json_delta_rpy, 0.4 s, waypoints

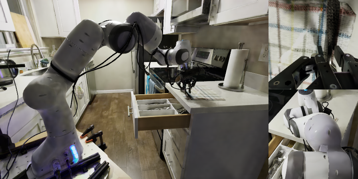R 731 -271 26, 16 -15 -98, -68 70 -21, 26. Camera -139 -565 362, 69 63 -35, 67 -74 -2

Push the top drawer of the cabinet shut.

{"arm": {"position": {"x": -45.4, "y": 50.2, "z": 24.4}, "rotation": {"roll": -4.4, "pitch": -4.3, "yaw": 0.5}, "grip": 0.29}}
